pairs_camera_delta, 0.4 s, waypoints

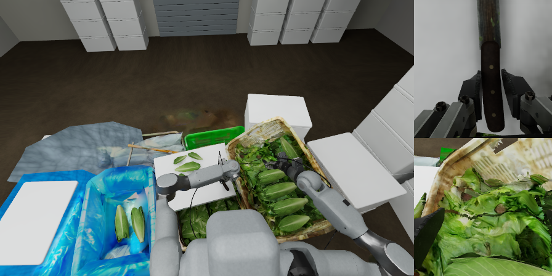R 371 115 1118, -26 -25 93, 94 -28 19, 100. L 113 304 1288, -6 49 87, 89 -37 26, 21. Camera 1622, -1 -62 -78

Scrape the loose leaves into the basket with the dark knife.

L: position x=-52 y=-22 z=-3 rotation rx=+0.0 ry=+7.5 rz=+20.4 grip=-21
